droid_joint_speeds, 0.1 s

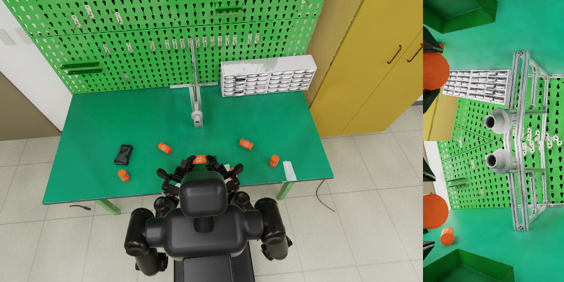R joints 14 -16 26 -116 -104 -1 -20, 441 -23 167, 83 51 -23, -26 0 -96, 70. L joints 19 3 -6 -115 100 20 22, 455 57 163, 84 -49 -23, 26 1 96, 47. Camera -185 -33 1394, 53 -2 -85, -7 -100 -3

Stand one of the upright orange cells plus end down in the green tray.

[-0.14, 0.16, 0.12, 0.18, 0.11, -0.06, 0.00, 0.35, 0.00, 0.00, 0.00, 0.00, 0.00, 0.00, 0.00, 0.72]
